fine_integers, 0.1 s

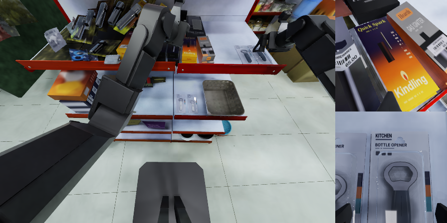R 747 -440 348, 59 0 -81, 0 -100 0, 76. L 675 -23 430, 64 -48 -59, -57 -82 4, 0. Base. Camera 216 26 656, 50 1 -87, 1 -100 -1
74737,-44044,34777,29838,-59,9799,7622,67546,-2306,43047,24502,-7471,12145,0,0,0,0

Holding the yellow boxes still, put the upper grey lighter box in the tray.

74050,-43869,38823,29148,-476,11499,7602,72594,-4087,42727,24611,-7835,10808,0,0,0,0
